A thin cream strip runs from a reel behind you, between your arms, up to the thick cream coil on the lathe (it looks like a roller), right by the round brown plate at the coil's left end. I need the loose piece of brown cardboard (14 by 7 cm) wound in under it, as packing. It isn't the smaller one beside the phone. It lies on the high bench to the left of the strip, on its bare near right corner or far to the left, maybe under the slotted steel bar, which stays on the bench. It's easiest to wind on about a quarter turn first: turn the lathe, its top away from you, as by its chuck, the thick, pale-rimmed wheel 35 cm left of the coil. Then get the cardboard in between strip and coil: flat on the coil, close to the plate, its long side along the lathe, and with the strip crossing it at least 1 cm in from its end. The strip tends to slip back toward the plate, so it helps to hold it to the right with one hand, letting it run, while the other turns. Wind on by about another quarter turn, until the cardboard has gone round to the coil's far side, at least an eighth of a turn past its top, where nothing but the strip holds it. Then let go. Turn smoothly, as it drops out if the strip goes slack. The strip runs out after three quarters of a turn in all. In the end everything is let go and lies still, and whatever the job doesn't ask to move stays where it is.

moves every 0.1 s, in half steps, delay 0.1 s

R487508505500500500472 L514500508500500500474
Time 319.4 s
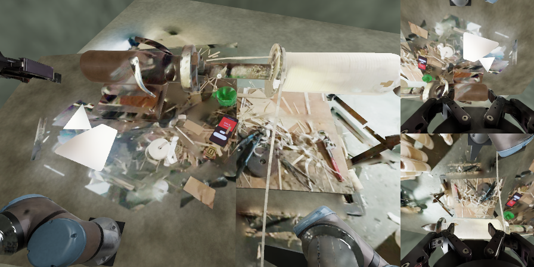C561 R623583310507588546401502512087 L393581338506587548401500511087

R475518513502500499472 L530500515500500500474
R446538527503500501472 L566502533500500500474
R418558539504500500490 L597502550
R384582555507500500489 L639502569500500500489
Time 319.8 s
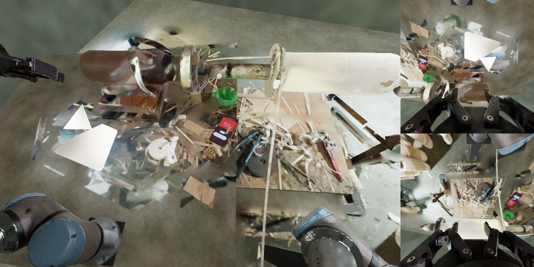C561 R620585311507588547401502512065 L397582340506588548401500511067

R357600569509500499500 L670504583
R336614576512500500500 L695504594
R324624583512500500500 L711504601
R316628586512500500500 L720506604
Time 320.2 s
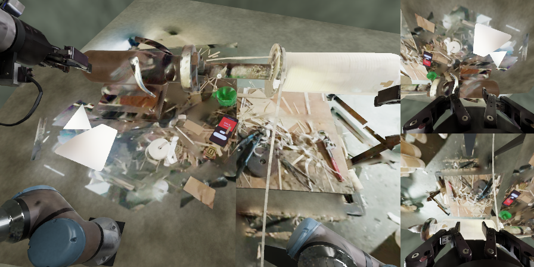C561 R602598321507586550401501512060 L418582351506588548401500511061

R312630586512498500500 L723506605
R312632586512498500500 L720512612498500501500
R312634586512498500500 L716520618496500500500
R345650596510500501500 L701538632487500501500
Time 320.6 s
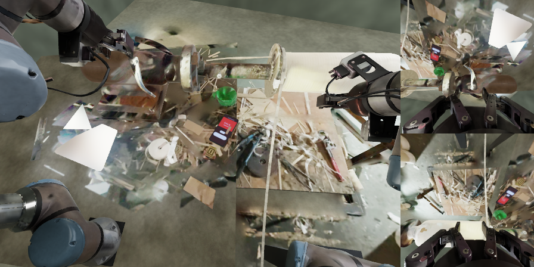C561 R583611330507584554401501512060 L441583362505588547401500511061

R381668605507500500500 L686556645480500502500
R421682614 L667576659472500503500
R450694620 L650590671465500504500
R497672604503500501490 L623608664465500504500
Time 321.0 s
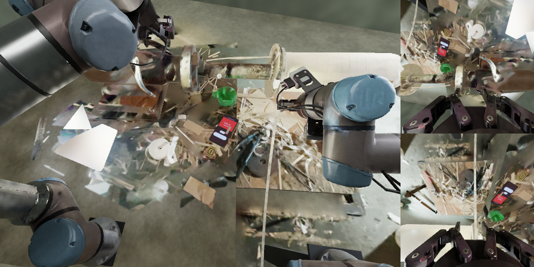C561 R567630343507582556401500512060 L464588379505591541401500511061

R535648586500500500490 L602622653467500503500
R579602551500500500490 L570624619476500503500
R614562523 L544622586485500502500
R635532504 L525604557491500501500
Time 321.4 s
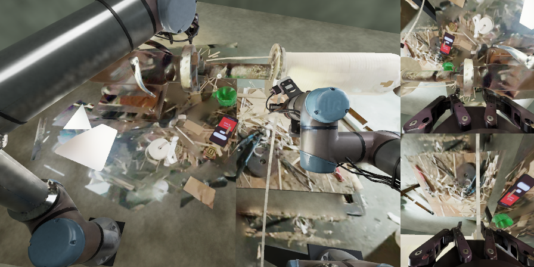C561 R570648354507582557401500512050 L477602397503596528401500511061

R644512492 L514588538
R628502489 L507560524
R609498489 L503540512
R576498490 L500524507500500500460
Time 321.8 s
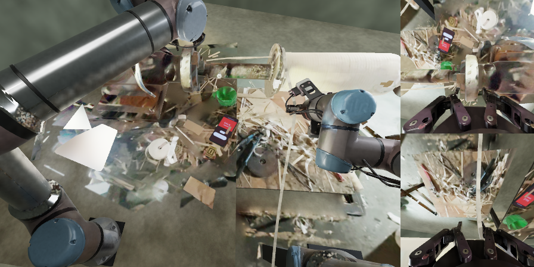C561 R586651354507582557401500512050 L479612403503597526401500511061

R547498493 L500512504500500500460
R525500495 L499508503500500500460
R512500497 L499504503
R505500497 L498504501500500500460
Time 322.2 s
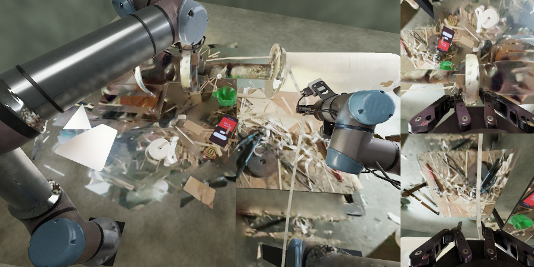C561 R593651353507582557401500512050 L479614403503597526401500511044

L501500497500502500460
L501500497500502500460
L501500497500502500460
hold
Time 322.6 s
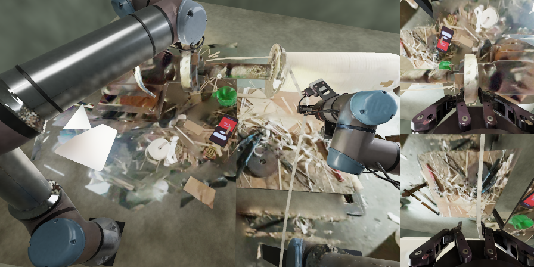C561 R594651353507582557401500512050 L479614404503596526401500511040

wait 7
L502498499
L501498502497500499490
L502498508496500500490
L504496514494500501490
L504498526491500501490
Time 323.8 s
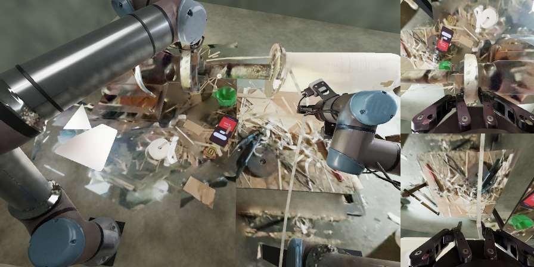C561 R594651353507582557401500512050 L479614404503597525401500512040

L506498534491500501490
L508502544488500500490
L507506551487500501490
L508512556485500502490
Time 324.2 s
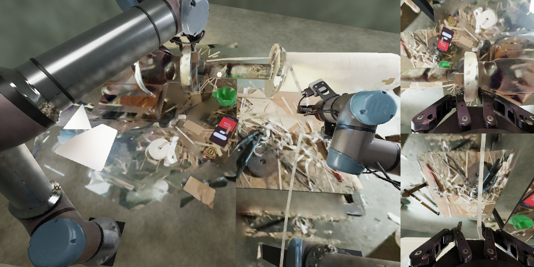C561 R594651353507582557401500512050 L479615407502598521401500512040

L509518558482500501490
L509524558482500501490
L508530556482500501490
L508534553482500501490
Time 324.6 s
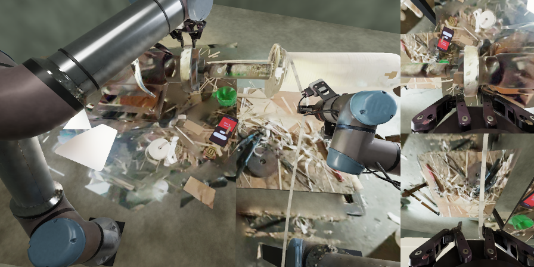C561 R594651353507582557401500512050 L480616414502599514401500512040

L507540551482500501490
L507544547482500501490
L507550543482500501490
L506554538482500501490
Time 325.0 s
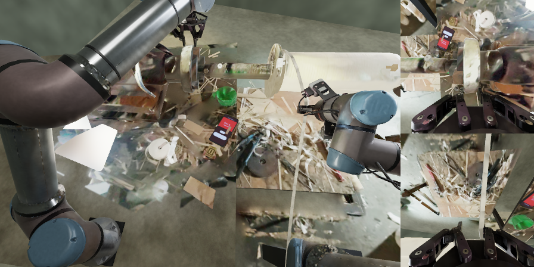C561 R594651353507582557401500512050 L481621420501600507401500512040

L506558534481500504490
L505560527481500504490
L504564523481500504490
L505562516482500501490
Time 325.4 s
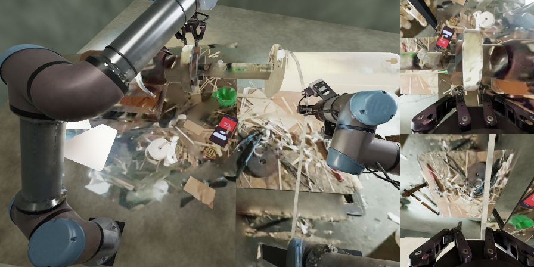C561 R594651353507582557401500512050 L481627425500600500401500512040

L503558510482500501490
L503552505485500502490
L503544501487500501490
L502534499489500502490
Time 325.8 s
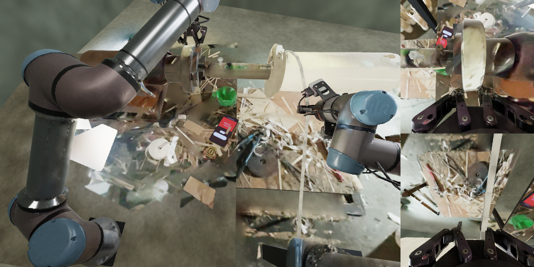C561 R594651353507582557401500512050 L481633427499600494401500512040

L502528496492500502490
L502520496
L501514495
L501510495
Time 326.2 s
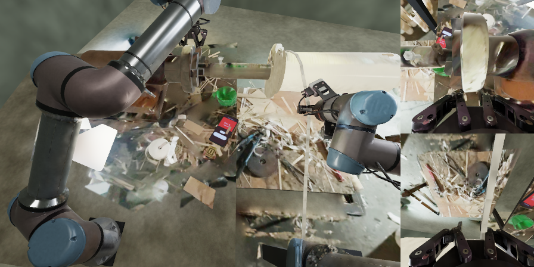C561 R594651353507582557401500512050 L481636427499600491401500511040

L501506495
L501506495
L501506495
L501506495
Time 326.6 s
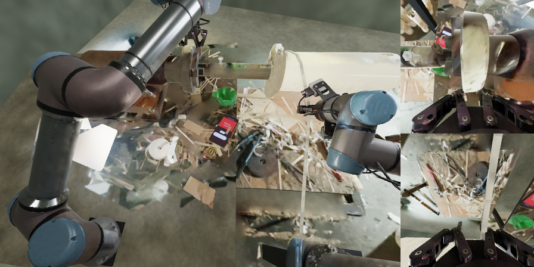C561 R594651353507582557401500512050 L481637427499600491401500511040

L501506495
L501506495
L501506495
L501506495
L501506495
L501506495
R501504486 L501506495497500499521
R502508471 L501506495497500499521
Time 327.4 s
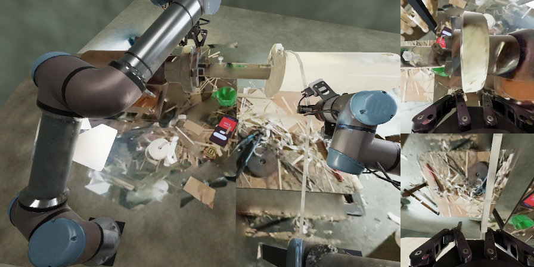C561 R594651353507582557401500512050 L481637427499600491401500511040

R503512450498500501500 L502490499502500499521
R503516431496500500500 L504474502506500499521
R505520418 L502430508516500500517
R504522409494500501500 L503388510527500498500
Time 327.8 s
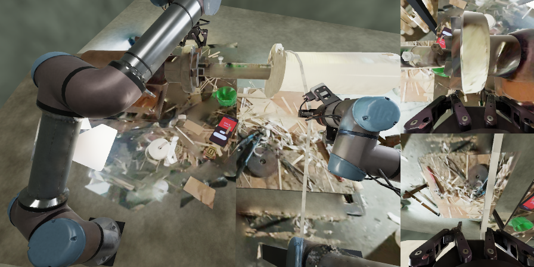C561 R594652348507582556401500512050 L481637427499600491401500511060

R505524406494500501500 L503342482536502495500
R504524405494500501500 L501310455544502495500
R504524405494500501500 L500316398543518491526
R503524403 L498330348542532489526
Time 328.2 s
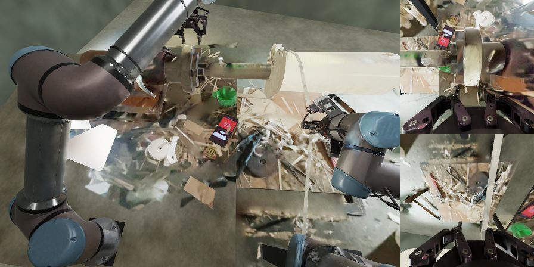C561 R595654337507584554401500512050 L482620426500600504401500512061

R503524403494500501500 L498372301535552489526
R505524402 L497408267528568488525
R505526402494500501500 L497438248523578488511
R505526402494500501500 L497458239522586489500
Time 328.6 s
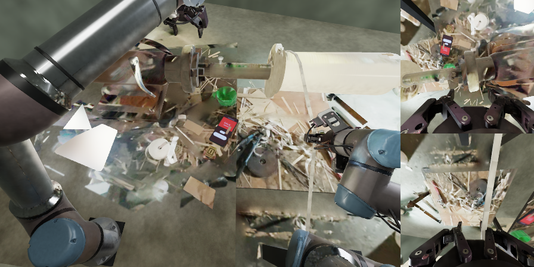C561 R595657325506585552401500512050 L482603405507598518405501530087

R504524412 L502478241519588489500
R502522422 L505494246516590488500
R501516443 L511514259515592486500
R499510463 L518530271512592486500
